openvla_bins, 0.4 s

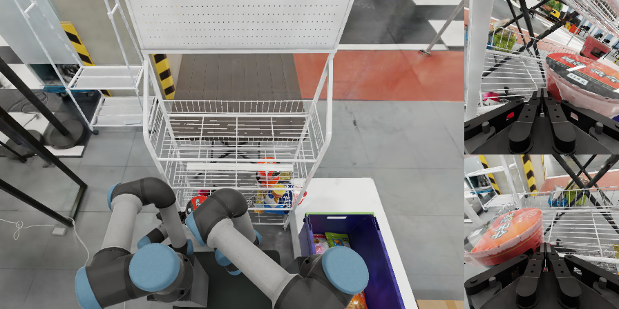R -101 319 1335, -24 -44 86, 97 -8 23, 1. L -242 313 1376, 61 -43 67, 77 13 -62, 1. Camera 1817, -1 -54 -84

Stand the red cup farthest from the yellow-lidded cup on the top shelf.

116 111 72 119 121 134 0 115 109 69 118 122 133 2
